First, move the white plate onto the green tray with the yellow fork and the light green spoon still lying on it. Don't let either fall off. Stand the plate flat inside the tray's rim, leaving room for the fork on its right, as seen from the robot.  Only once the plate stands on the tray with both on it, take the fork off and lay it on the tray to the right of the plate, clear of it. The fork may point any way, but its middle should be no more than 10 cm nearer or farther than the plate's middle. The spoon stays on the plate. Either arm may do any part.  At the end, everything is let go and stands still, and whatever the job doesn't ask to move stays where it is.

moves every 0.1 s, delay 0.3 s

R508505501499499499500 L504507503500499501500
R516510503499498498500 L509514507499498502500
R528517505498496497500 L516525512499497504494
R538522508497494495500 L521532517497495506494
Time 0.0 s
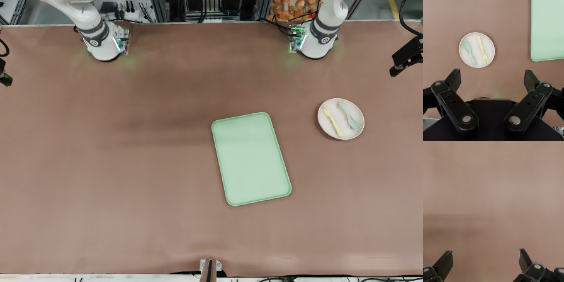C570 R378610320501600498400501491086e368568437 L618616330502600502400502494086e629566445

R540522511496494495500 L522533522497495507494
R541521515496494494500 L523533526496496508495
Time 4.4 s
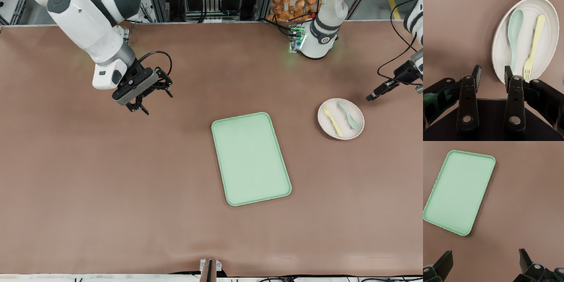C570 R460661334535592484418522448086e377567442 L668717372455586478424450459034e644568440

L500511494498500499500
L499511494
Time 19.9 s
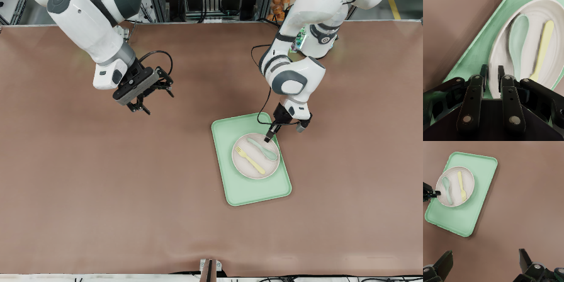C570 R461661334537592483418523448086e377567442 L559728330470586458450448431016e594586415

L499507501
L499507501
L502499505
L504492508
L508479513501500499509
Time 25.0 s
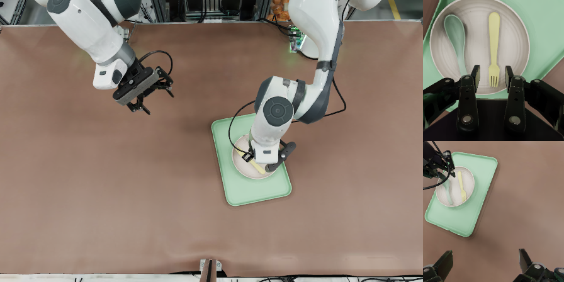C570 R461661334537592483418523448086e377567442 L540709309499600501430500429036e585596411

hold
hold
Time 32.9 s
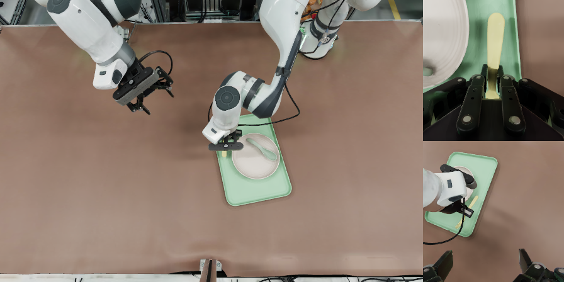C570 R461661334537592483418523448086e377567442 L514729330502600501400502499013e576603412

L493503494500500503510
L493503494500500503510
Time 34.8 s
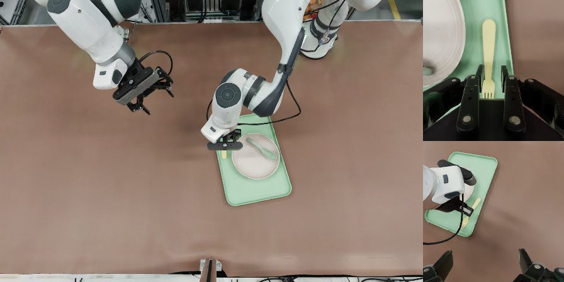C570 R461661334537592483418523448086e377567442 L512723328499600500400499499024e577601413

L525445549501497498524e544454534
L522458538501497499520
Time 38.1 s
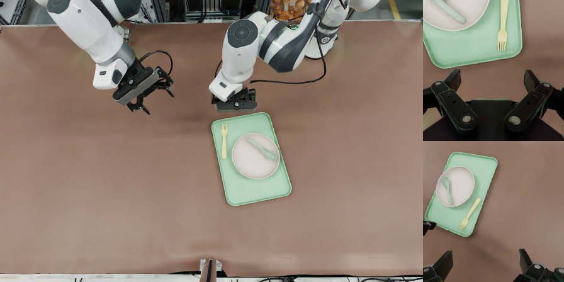C570 R461661334537592483418523448086e377567442 L520690348500600500400500499086e596578429

done
